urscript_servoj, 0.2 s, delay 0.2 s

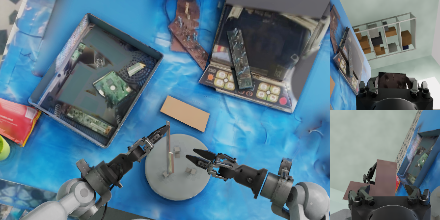R joints 95 -64 -149 90 45 -41 -63, 301 -69 225, 29 95 -13, 36 -23 -90, 82. L joints 73 -56 11 -87 -92 -5 36, 357 8 230, 72 -69 5, -19 -13 97, 65. Camera 115 -20 1451, 23 3 -97, 11 -99 0
servoj([1.6587, -1.1181, -2.5990, 1.5792, 0.7851, -0.7105, -1.0947]) # right
rq_move(20) # right
servoj([1.2796, -0.9750, 0.1959, -1.5214, -1.6139, -0.0861, 0.6358]) # left
rq_move(70) # left

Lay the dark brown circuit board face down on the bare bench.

servoj([1.6561, -1.1325, -2.6494, 1.5179, 0.9383, -0.7007, -1.0600]) # right
rq_move(18) # right
servoj([1.2798, -1.0529, 0.2000, -1.4174, -1.6728, -0.0637, 0.7837]) # left
rq_move(186) # left
